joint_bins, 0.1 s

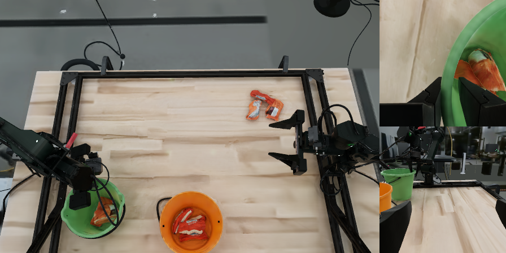R joints -2 0 2 -1 3 -3, 24 -217 205, 10 99 1, 99 -10 3, 80. L joints -29 50 39 -60 -6 -39, -75 296 120, -8 -32 -94, -98 -15 13, 12. Camera -288 21 1040, 39 0 -92, -1 -100 0

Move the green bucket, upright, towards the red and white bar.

128 128 128 128 128 128 255 128 129 138 118 128 128 0
